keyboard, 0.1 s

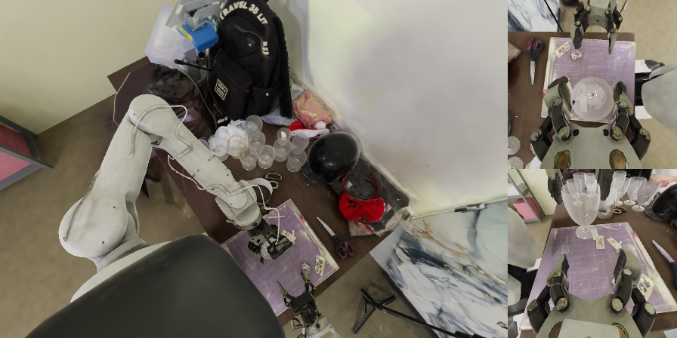R 123 896 -81, -44 25 86, 89 0 45, 86. L 61 841 0, 46 68 -58, -78 0 -62, 77. Camera 997, 0 95 33, 100 0 0

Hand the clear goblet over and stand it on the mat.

L> d8 r1 s10 e3 x4
